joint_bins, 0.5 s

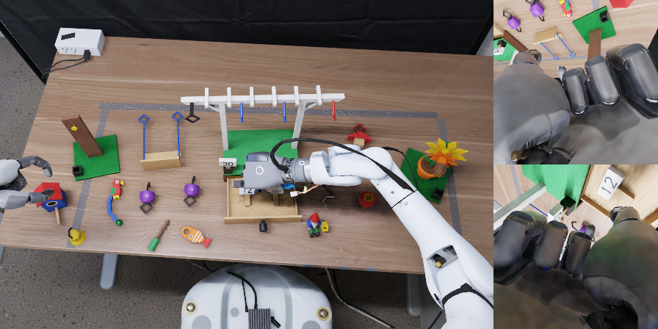R joints -22 -38 -44 -93 -69 55 7, 461 41 96, 23 18 -96, -27 -94 -23, 31, tips -47 -145 235, -43 -182 235, -20 -146 137, 1 -146 132, 19 -154 122. L joints 140 57 -73 -112 -13 -15 -24, 369 470 280, 15 -50 -85, 93 37 -5, 33, tips -35 148 233, -34 190 234, -8 146 136, 12 148 131, 31 153 121. Camera 26 25 1133, 43 2 -90, 5 -100 0

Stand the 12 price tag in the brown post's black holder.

143 122 105 94 79 138 119 90 128 128 128 128 128 128 128 128 128 128 128 128 128 128 128 128 128 128 128 128 128 128 95 128 128 128 128 128 128 128 128 128 128 128 128 128 128 128
